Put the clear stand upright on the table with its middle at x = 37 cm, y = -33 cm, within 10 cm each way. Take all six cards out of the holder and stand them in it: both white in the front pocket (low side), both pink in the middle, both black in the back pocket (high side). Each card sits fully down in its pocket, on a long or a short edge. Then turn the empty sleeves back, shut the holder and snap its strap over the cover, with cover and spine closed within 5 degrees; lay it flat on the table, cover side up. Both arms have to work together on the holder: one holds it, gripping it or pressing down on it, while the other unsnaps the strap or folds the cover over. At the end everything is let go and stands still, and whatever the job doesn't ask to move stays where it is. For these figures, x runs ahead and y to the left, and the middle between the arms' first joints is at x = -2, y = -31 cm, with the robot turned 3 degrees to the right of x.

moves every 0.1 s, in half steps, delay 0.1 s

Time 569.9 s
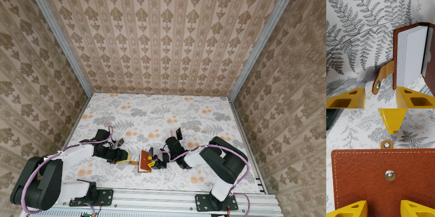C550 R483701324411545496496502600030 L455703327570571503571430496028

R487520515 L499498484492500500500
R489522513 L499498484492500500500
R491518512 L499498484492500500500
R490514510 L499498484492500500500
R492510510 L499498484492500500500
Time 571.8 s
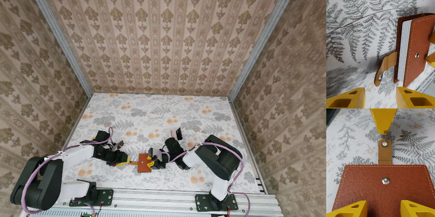C550 R482703325410544496496501600030 L455704323570571498571430500028

R494512508 L537504510
R494510508 L535498514504496502500
R494510506 L533488515504494502500
R496510504 L531478517506492502500
R498510504 L535468522508492500500
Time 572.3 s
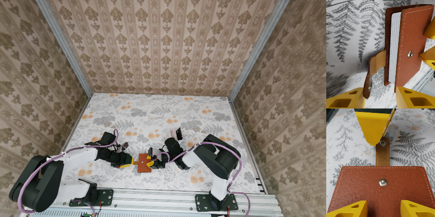C550 R482703325410543497497499600030 L462704321571570495570429500028

R500510502 L541460526510492498500
R500510502 L547468532510492494486
R500510502 L548476536512492491486
R500510502 L544482540514490489492
R500510502 L538486540516492491500
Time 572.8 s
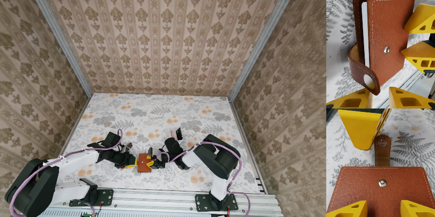C550 R481703326410543498497499600030 L468700319573568493568427502015

R500510500 L532494539516492493486
R502510498 L528500535514492495486
R502510496 L525508531512494497500
R504510496 L523512529512494499500
R504510496 L523514529512492499500
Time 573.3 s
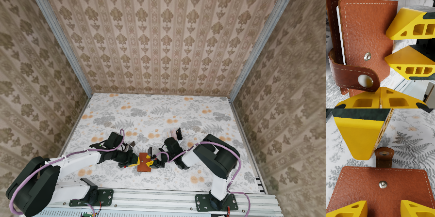C550 R481703326410543499498499600030 L473699321576565495565424501000

R504510496 L519514525512494501500
R504510496 L513512523510494502500
R504510496 L507510524510492504500
R504510496 L505510522508494504500
R504510496 L505510520508494504500
